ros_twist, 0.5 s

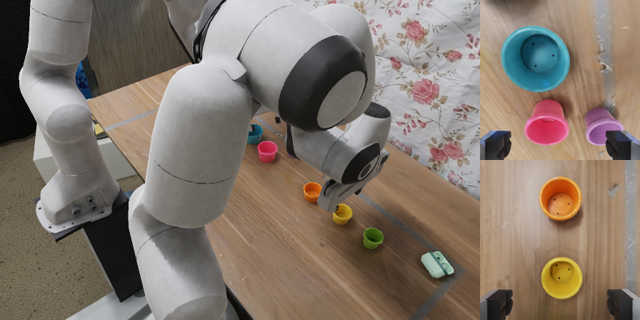R 477 -248 90, 0 0 -100, 100 1 0, 77. L 513 100 94, -9 -43 -90, 96 -28 4, 77. Camera -117 -556 837, 45 55 -70, 78 -63 0

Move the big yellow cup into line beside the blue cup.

right_twist: {linear: {x: 0.000, y: 0.000, z: 0.000}, angular: {x: 0.00, y: 0.00, z: 0.00}}
right_gripper: {position: 0.078}
left_twist: {linear: {x: 0.012, y: 0.126, z: 0.000}, angular: {x: 0.30, y: -0.11, z: -0.18}}
left_gripper: {position: 0.078}
